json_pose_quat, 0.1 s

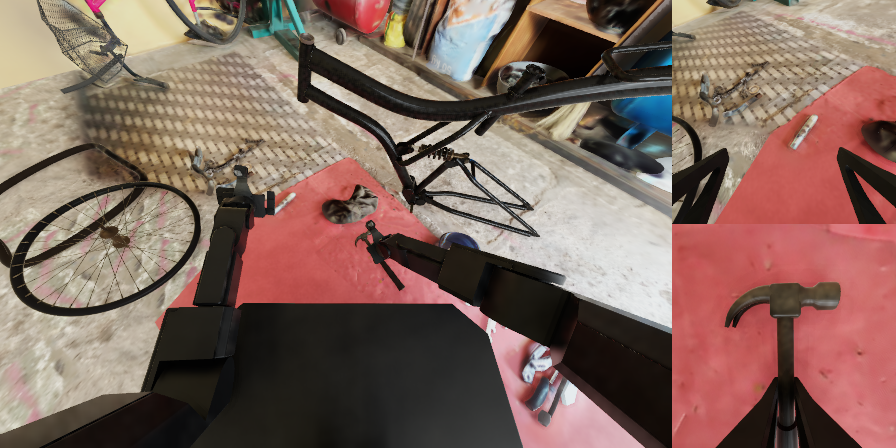R 528 -120 22, 29 17 -94, 52 -86 0, 14. L 611 275 264, 85 10 -51, 2 -99 -16, 99. Base. Camera 219 26 770, 49 0 -87, 0 -100 0
{"right": {"position": [0.528, -0.120, 0.022], "rotation": [0.045, -0.950, -0.264, -0.163], "gripper": 0.014}, "left": {"position": [0.611, 0.275, 0.264], "rotation": [0.073, -0.869, 0.029, -0.488], "gripper": 0.099}, "base": [0.000, 0.000, 0.000]}

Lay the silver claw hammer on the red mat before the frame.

{"right": {"position": [0.528, -0.121, 0.022], "gripper": 0.045}, "base": [0.000, 0.000, -0.001]}
